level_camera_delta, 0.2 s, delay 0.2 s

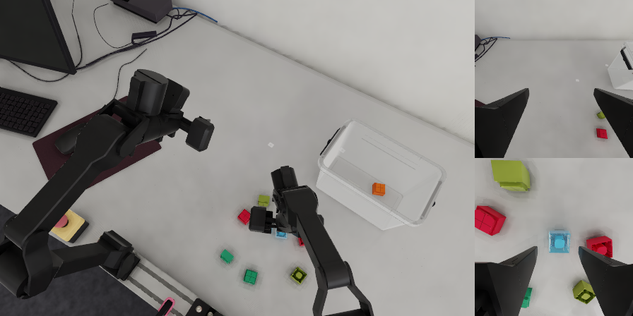R 124 883 215, -1 100 2, 99 1 -13, 54. L -106 616 417, 43 65 63, 83 -2 -55, 86. Camera 935, 0 90 44, 100 0 0

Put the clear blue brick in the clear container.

R499524503500501500499 L500500500
